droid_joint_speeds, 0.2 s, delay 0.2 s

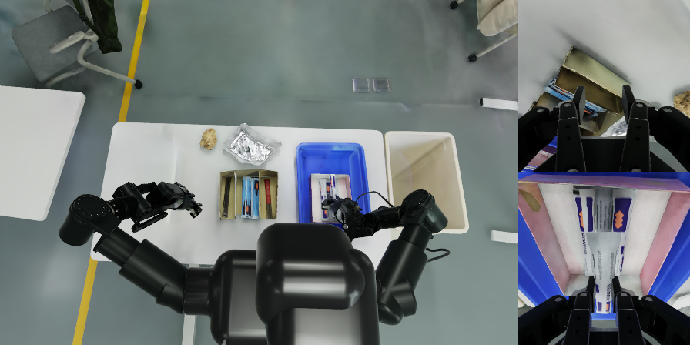R joints 69 -29 -38 100 -56 -24 -40, 326 -226 107, 50 3 -86, -6 100 0, 20. L joints -95 59 45 -111 93 -22 -3, 273 289 206, 17 -19 -97, 76 65 0, 42. Camera 34 57 1351, 30 1 -95, 4 -100 0

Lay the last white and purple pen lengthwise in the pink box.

[-0.44, 0.33, 0.02, -0.70, 0.00, -0.03, 0.27, 1.00, 0.00, 0.00, 0.00, 0.00, 0.00, 0.00, 0.00, 0.52]
